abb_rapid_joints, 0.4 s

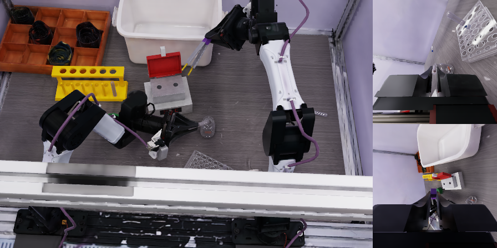R joints 8 108 112 -45 -30 46, 462 -127 302, 58 60 -55, -11 -61 -78, 14. L joints -38 119 48 59 62 77, 283 -85 99, -18 -98 -9, -38 16 -91, 10. Camera -391 -88 1284, 50 2 -87, 5 -100 0
T_ROB_R: MoveAbsJ [7.9,107.6,111.7,-44.8,-30.1,46.0], vmax, fine, tool0;
T_ROB_R: g_MoveTo 14.3;
T_ROB_L: MoveAbsJ [-38.1,119.4,47.9,58.8,61.5,77.3], vmax, fine, tool0;
T_ROB_L: g_MoveTo 10.4;

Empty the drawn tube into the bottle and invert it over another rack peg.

T_ROB_R: g_MoveTo 11.7;
T_ROB_L: MoveAbsJ [-38.4,113.9,50.7,45.1,57.6,62.1], vmax, fine, tool0;
T_ROB_L: g_MoveTo 0.0;
